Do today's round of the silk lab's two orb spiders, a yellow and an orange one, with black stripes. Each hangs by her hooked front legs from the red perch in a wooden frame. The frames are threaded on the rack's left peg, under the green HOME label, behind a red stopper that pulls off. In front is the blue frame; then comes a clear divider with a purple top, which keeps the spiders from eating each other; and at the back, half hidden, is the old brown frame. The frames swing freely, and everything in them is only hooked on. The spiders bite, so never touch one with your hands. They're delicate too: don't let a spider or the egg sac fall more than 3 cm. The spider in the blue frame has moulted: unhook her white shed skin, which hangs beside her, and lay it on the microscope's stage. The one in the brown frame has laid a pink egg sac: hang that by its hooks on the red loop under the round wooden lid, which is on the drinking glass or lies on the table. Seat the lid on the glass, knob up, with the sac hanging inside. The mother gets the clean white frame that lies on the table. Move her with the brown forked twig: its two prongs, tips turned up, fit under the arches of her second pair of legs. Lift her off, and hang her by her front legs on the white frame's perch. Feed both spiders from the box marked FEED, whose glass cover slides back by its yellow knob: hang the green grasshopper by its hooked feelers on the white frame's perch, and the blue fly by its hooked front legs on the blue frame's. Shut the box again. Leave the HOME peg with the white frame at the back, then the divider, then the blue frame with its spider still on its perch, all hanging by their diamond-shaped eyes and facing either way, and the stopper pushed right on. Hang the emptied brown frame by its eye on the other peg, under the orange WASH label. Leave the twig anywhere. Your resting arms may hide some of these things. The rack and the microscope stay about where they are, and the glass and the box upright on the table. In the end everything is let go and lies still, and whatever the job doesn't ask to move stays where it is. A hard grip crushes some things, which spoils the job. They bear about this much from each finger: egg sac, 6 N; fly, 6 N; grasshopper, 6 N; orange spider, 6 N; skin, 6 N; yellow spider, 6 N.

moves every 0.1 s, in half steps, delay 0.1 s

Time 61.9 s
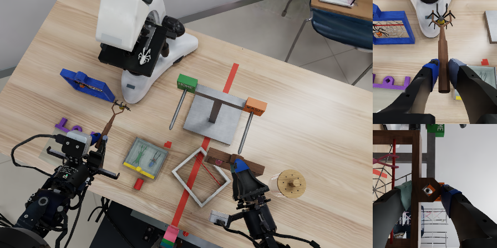C574 R527654273466498594500400497031e557620184 L450663289530552580593503464011e412618203

R506504509
R507504512
R506500515e484514498
R505498513e481516495
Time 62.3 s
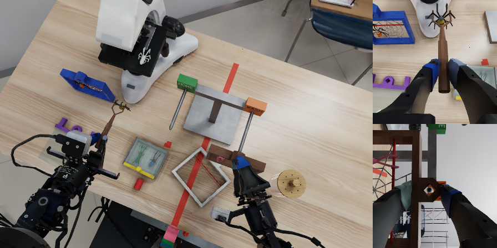C574 R528655276466499594500400498031e555622184 L450663289530552580593503464011e412618203

R504498505
hold
hold
hold
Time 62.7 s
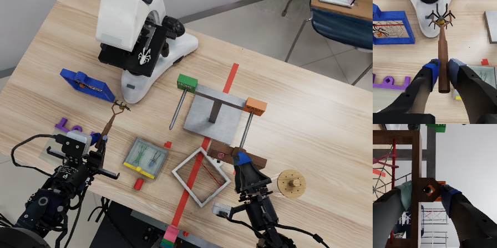C574 R528655277466498594500400498031e553624184 L450663289530552580593503464011e412618203

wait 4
R506500515
R512502530
R515500543
R518496551
R519496553e483522533
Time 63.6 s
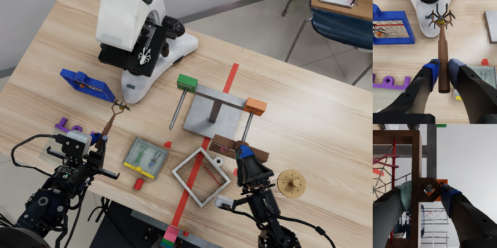C574 R530655282466498594500400498031e552626187 L450663289530552580593503464011e412618203

R519496553e480522536
R518496551
R517496549
R511496532
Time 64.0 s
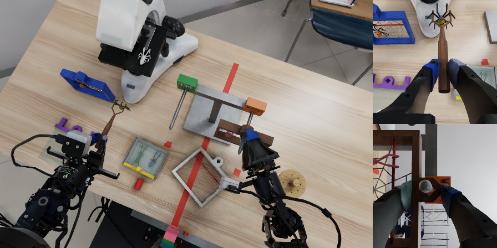C574 R534655291466498594500400498031e550629194 L450663289530552580593503464011e412618203

R504496516
R500496506498500501514
R500496504498500501514
R499498503500500500512
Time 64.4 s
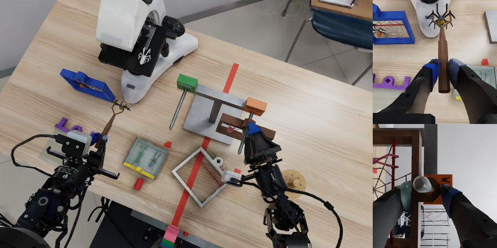C574 R535655294466498594500400498037e550629196 L450663289530552580593503464011e412618203

hold
hold
hold
hold
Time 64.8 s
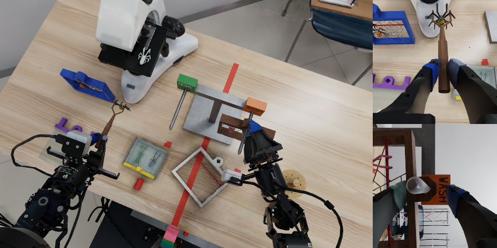C574 R535654294467498594500400498044e550629196 L450663289530552580593503464011e412618203

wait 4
R501504497
R500508496
R490508474
R481506452
R468508425
R467510412e486490422
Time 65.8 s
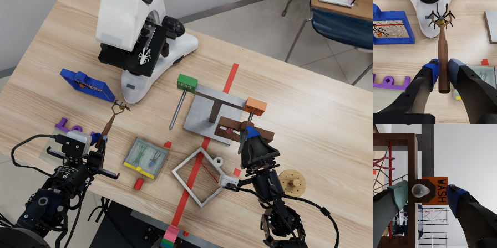C574 R532654289467497594501400497044e549629192 L450663289530552580593503464011e412618203

R461516414484502509500e481486419
R462518422475508519500
R462514442470506523500
R468516457468506523500
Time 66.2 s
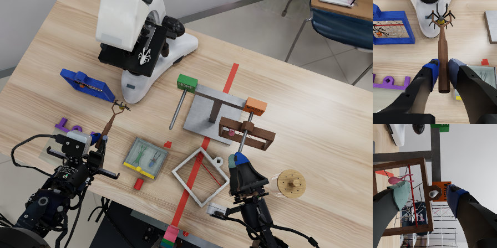C574 R525656275470505595508401507044e547626179 L450663289530552580593503464011e412618203

R473510470470508521500
R474512474470508521500
R473510476470508523500
R476512477470508523500
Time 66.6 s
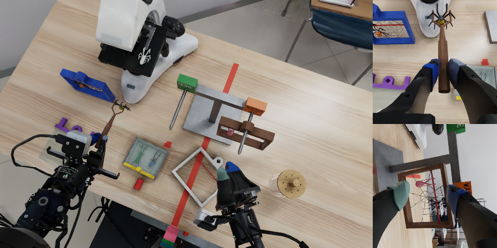C574 R520659270474521594524407528044e547623174 L450663289530552580593503464011e412618203

R476514484470508523500
R480518487470508521500
R479522491472510522500
R479524496473510524500e474516500
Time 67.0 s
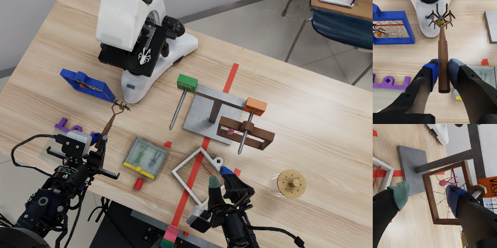C574 R517663267475538589539420545044e546623172 L450663289530552580593503464011e412618203

R481530501471510525500
R486534508472510522500
R490544519474510521500
R496554527472510522500
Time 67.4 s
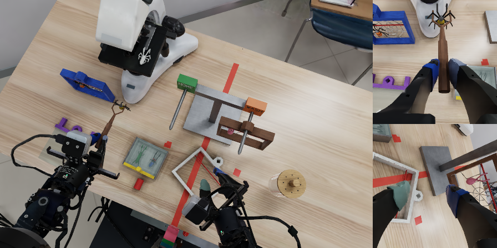C574 R513670266473552581554439558044e541627175 L450663289530552580593503464011e412618203

R500564537472510522500
R503568544474512521500
R505568545471512520500
R506566543471510520500
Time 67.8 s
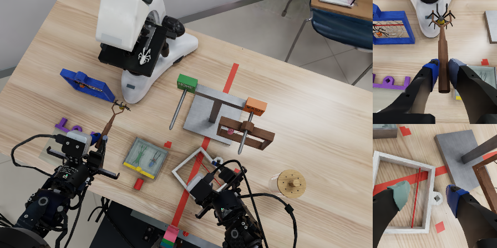C574 R513684272469564570565461565044e537633185 L450663289530552580593503464011e412618203

R516552539472510522500
R523544532472512522500
R537524522475512519500
R543510511477510518500e533488540
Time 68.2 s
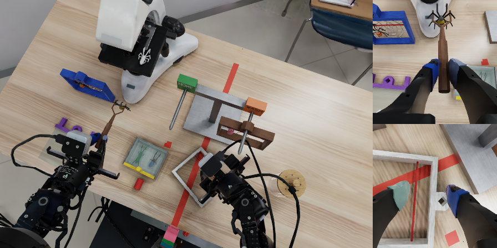C574 R516695277463573557574486566044e536636197 L450663289530552580593503464011e412618203

R537506507486506512500e540486529
R534514499490502502500
R516512496494502500500
R504504499
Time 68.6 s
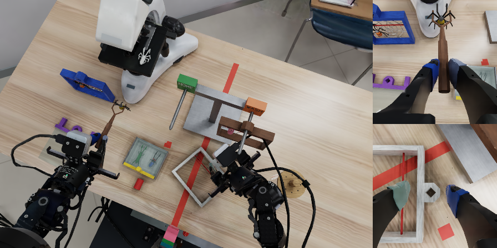C574 R522696279459575552577498563044e540635203 L450663289530552580593503464011e412618203

hold
hold
R502514499
R502528499
R504536499497500499500
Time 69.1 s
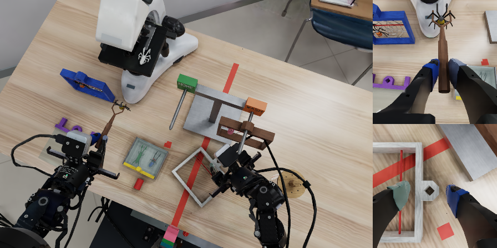C574 R523698278459576552578499563044e540635204 L450663289530552580593503464011e412618203

R502534499499500498500e509494522
R499518503e510494515
R500506500
R505500502499500498460
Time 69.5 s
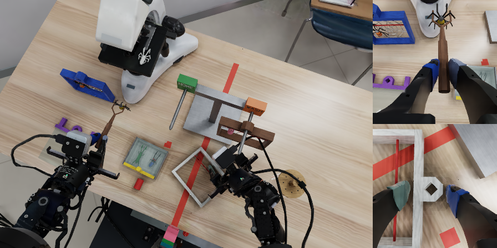C574 R522704278459576550577499564044e541634207 L450663289530552580593503464011e412618203

R503500501500500500460
R503500501500500500470
R502500499500500500470
R502500499500500500470
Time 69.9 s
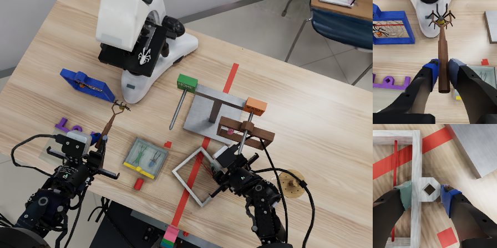C574 R522703278460576551577499564031e541634206 L450663289530552580593503464011e412618203

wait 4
R499478498501500497490
R497454499503500497490
R482444499518496491490
R474450493528490484490
R465460484527488483490e516492453
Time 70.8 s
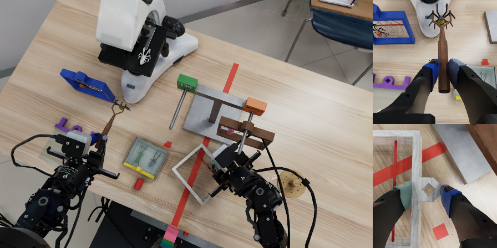C574 R522695279464574556576488564031e543633201 L450663289530552580593503464011e412618203

R465464484527490483490e514490460
R464464486529488480490
R462462487527488483490
R462460487527488483490
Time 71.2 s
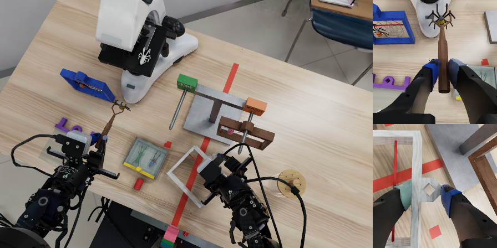C574 R517687278471567569568464564031e545632194 L450663289530552580593503464011e412618203

R463462489529488482490
R461464490529488482490
R461464490527488483490
R462462491528490484490
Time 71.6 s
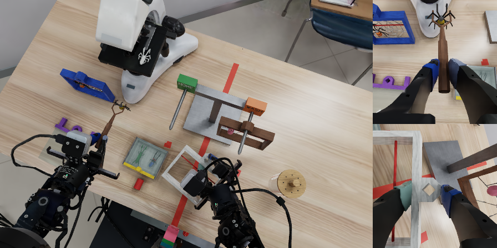C574 R511680277474555579556441559031e545631189 L450663289530552580593503464011e412618203

R464464495527490483490
R462466496527490483490
R461464500527490483490
R461466500527490483490
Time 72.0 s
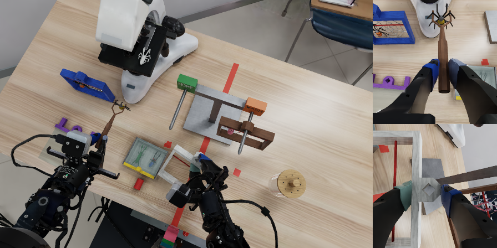C574 R506673276475542587541423548031e544631187 L450663289530552580593503464011e412618203

R458464504530490484490
R459466506530490484490
R460468507527490483490
R461468511527492483490
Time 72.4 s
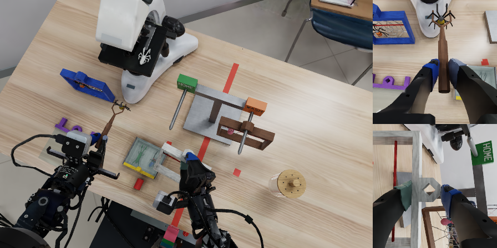C574 R499666277473527593525409533031e542632188 L450663289530552580593503464011e412618203

R460464514529492482490
R461464516529490482490
R461462516532490483490
R466464518530492484490
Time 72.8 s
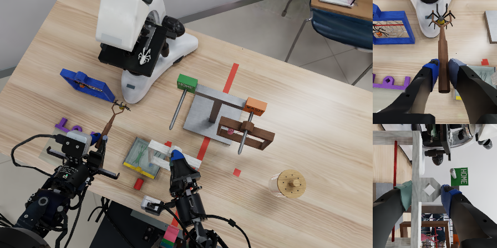C574 R491660279469512594510402516031e540634190 L450663289530552580593503464011e412618203

R470468521526492485490
R485476527518496491490
R499486535509500496490
R501490523
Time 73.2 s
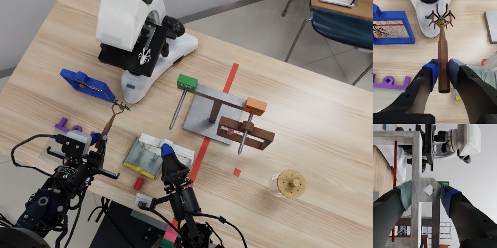C574 R487656282466502594499400502031e538635195 L450663289530552580593503464011e412618203

R498490512e506498515
R497494503e506498510
R497494503
R499494503
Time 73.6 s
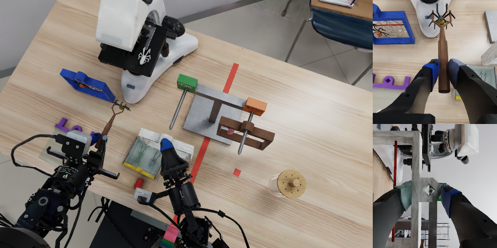C574 R487655284465500594499400500031e538635197 L450663289530552580593503464011e412618203

R501494502
hold
R502498506
R504496511
R507498512503500501490
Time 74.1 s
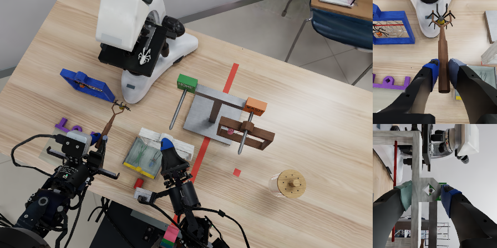C574 R487655285466500594500400500031e538635198 L450663289530552580593503464011e412618203

R507500512
R508500514
R504496516
R503496514
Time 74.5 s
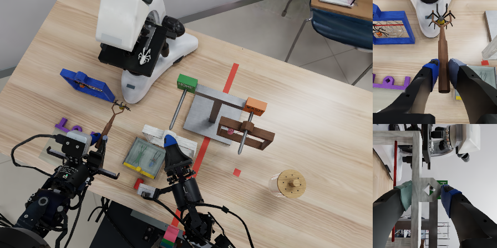C574 R489656287466500594500400500031e539635199 L450663289530552580593503464011e412618203

R503496514e505498517
R505496517e506498519
R507496517
R504498509
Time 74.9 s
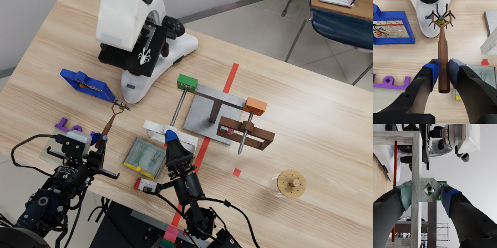C574 R490655289465499594500400499031e539635201 L450663289530552580593503464011e412618203

R501500504
hold
hold
R507500523503502501490
R513500542
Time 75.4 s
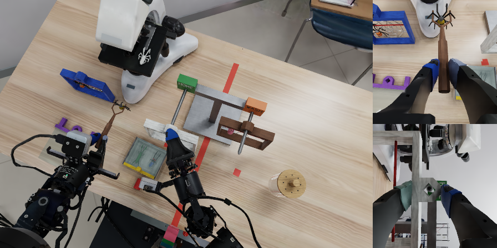C574 R490655290465499594500400499031e539635203 L450663289530552580593503464011e412618203

R520498556
R526496561
R526496561
R526496559
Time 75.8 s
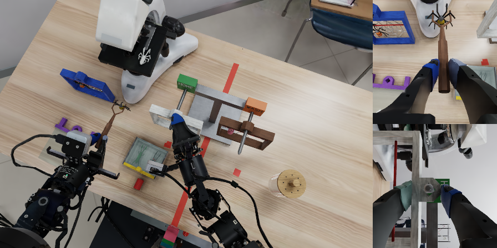C574 R493655300466498594501400498031e538635209 L450663289530552580593503464011e412618203

R517500536
R509500516
R501502504500500500515
R501502502498500501515
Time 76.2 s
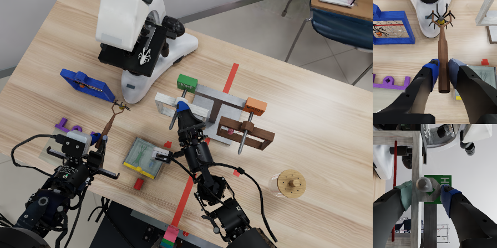C574 R496655306466498594500400498031e537634214 L450663289530552580593503464011e412618203

R503502501498500501513
hold
hold
hold
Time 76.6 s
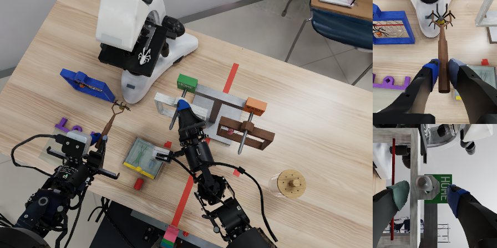C574 R496655307466498594501400498045e537634214 L450663289530552580593503464011e412618203

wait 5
R493500481
R485500463
R476504441
R471512428
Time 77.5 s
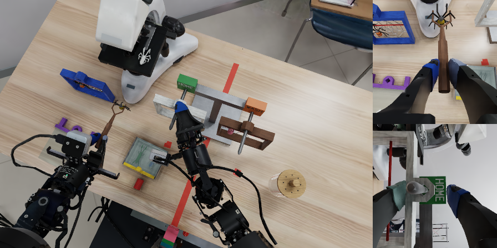C574 R494654303467497594501400497045e538634211 L450663289530552580593503464011e412618203

R478512414495502509500
R491512407493504516500
R516516416489506526500
R535518432486508534500
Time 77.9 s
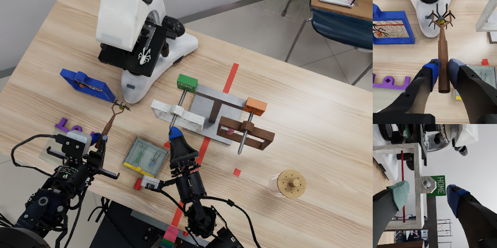C574 R492654289469496595508400499045e540635200 L450663289530552580593503464011e412618203

R549516444486510534500
R551512449487510533500e510486438
R549512450487510533500e505484438 L517498493
R553514449486512536500 L533498487
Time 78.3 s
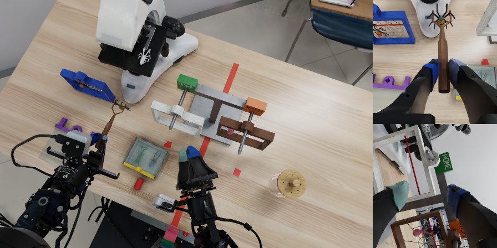C574 R501656279475497597533406506045e543632190 L450663289529552580593503464011e413618203

R551514449486510534500 L555496480
R551512449486510534500 L561494480
R549510450487510533500e501474444 L571494478
R547512451487508533500e493474440 L577496476
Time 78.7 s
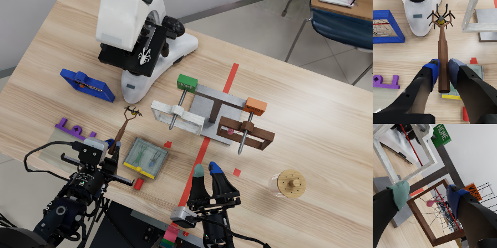C574 R511657270482500598556418510045e546628181 L460663285529553580593504464011e416621202

R553514449484512535500 L575494477
R550514448485510532500 L570494476
R546512449487508533500 L560494483
R549512450486510534500e494466453 L553496487
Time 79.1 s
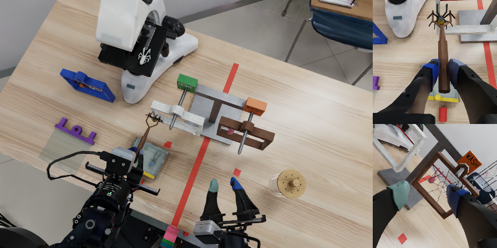C574 R521659262489504599576436511045e547622172 L473662281529552580593503464011e423625201

R549512450485510532496e489466451 L535498506
R551512449486512534500 L523500519e525520509
R546512449486508534500 L509498518e517512506
R549510450486508534500 L501500508
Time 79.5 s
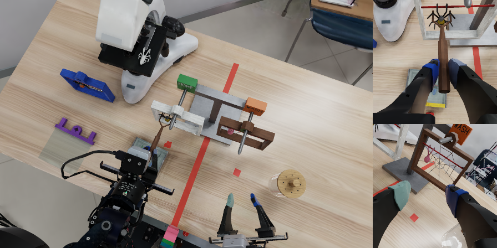C574 R532660253494511599590458510042e548616165 L480662281530552580593502463011e428628201

R547512451485508532500
R545512450485508532500
R542512453486508529500
R540512456487506527500e508468488
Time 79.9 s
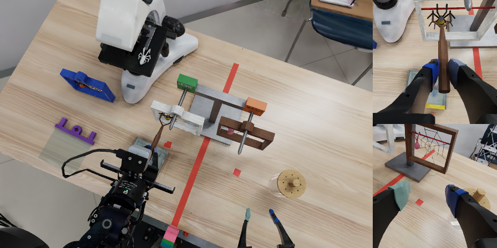C574 R541661245497517598598483506042e551608163 L480662282530552580593502464011e429629202

R536512460488506524500
R535512462489506522500
R516510476492502512500
R506506487
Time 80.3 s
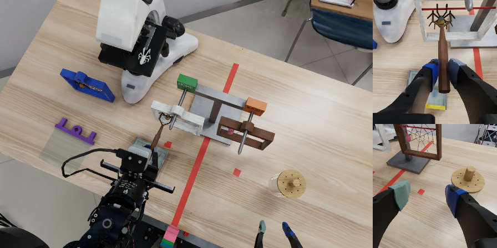C574 R548662239498522597600500502042e553603161 L480662282530552580593502464011e429629202

R500504494
R498504494
R499504496
R499504496
R499504496
R499502496
hold
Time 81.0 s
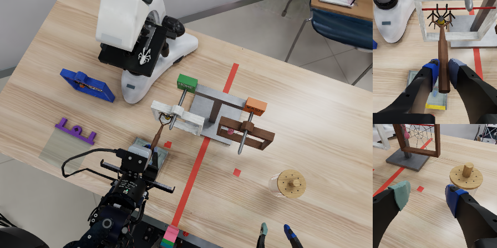C574 R549663238498524597600501502042e554603161 L480662282530552580593502464011e429629202

hold
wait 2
L501500504499498498490
L504498509
L503498507
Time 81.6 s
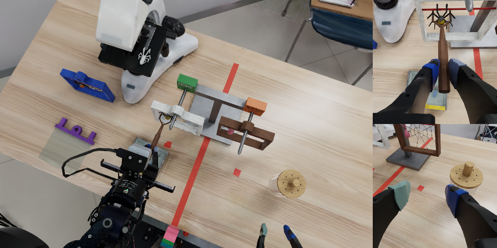C574 R548663238498524597600501502042e554602161 L480662283530552580593502464011e429629202

hold
L502508499
L502516499
L502520499503500497490
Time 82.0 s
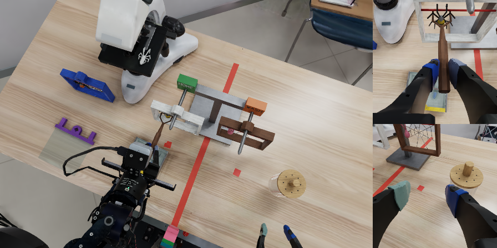C574 R548663238498524597600501502042e554602161 L480663283529552580593502464011e430630202

L503520497507500495490
L502522495507500497490
L501524493507500497490
L501516493
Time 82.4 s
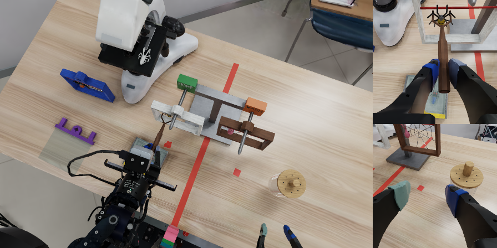C574 R548663238498524597600501502042e554602161 L481666284531546583593502464011e431630202

L501510493
L500502496
hold
L500502496
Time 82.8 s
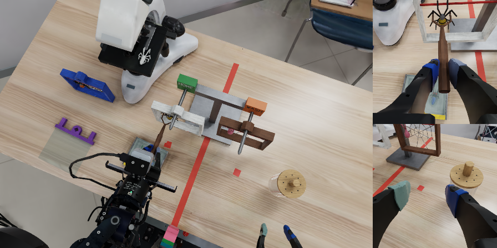C574 R548663238498524597600501502042e554602161 L481667283531545584593502464011e431630202

hold
hold
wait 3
L494500479
L486502458
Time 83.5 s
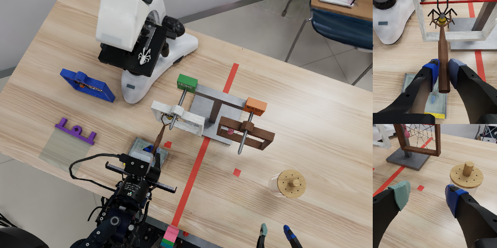C574 R548663238498524597600501502042e554602161 L481667282531545584594502465011e430629201

L472514457
L460522471502502499490
L439542488504502500490
L424560498504504500490
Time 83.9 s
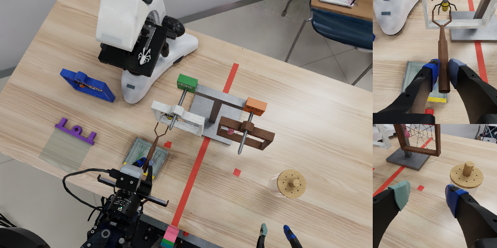C574 R548663238498524597600501502042e554602161 L475670276532544584593500464011e426625197

L410572506507504501490
L403578506507504501490
L406584503505504502490
L410584501507504501490
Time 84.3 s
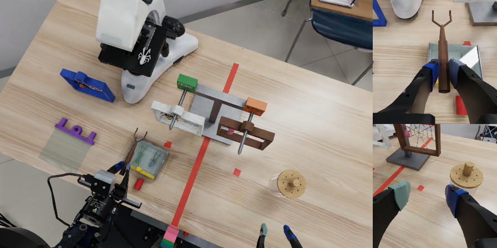C574 R548663238498524597600501502042e554602161 L459684275536539585592500461011e422625201

L432584497
L451580491
L479562496
L497554497
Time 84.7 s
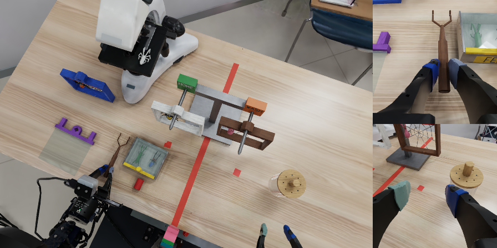C574 R548663238498524597600501502042e554602161 L446699275536536586592502461011e423630210

L506528500
L504512500
L504504499500502500518
L504506499498502501518
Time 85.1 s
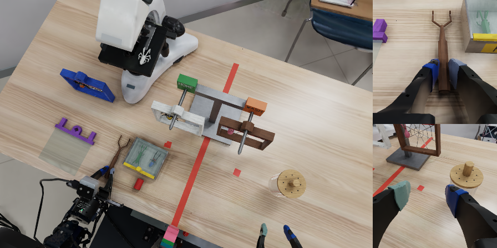C574 R548663238498524597600501502042e554602161 L445703275536536586592502461013e426634214

L506504498498502501514
L506504500
L506504498
L506504498
